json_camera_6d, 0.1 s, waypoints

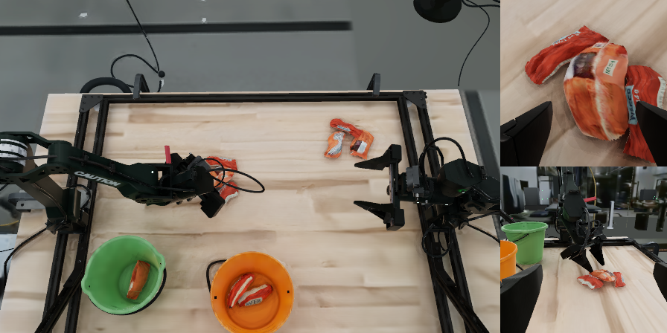R 233 38 891, -100 -9 2, 9 -93 37, 80. L -107 37 1067, 44 -11 89, 70 66 -27, 58. Camera 1040, 0 -39 -92
{"right": {"position": [0.233, 0.038, 0.891], "rotation": [0.012, -0.367, -0.930, 0.093, -0.926, 0.366], "gripper": 0.080}, "left": {"position": [-0.107, 0.037, 1.067], "rotation": [0.555, -0.745, -0.369, 0.704, 0.657, -0.269], "gripper": 0.058}}

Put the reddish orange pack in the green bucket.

{"right": {"position": [0.233, 0.038, 0.892], "rotation": [0.012, -0.367, -0.930, 0.093, -0.926, 0.366], "gripper": 0.080}, "left": {"position": [-0.105, 0.037, 1.070], "rotation": [0.566, -0.736, -0.371, 0.691, 0.669, -0.272], "gripper": 0.059}}
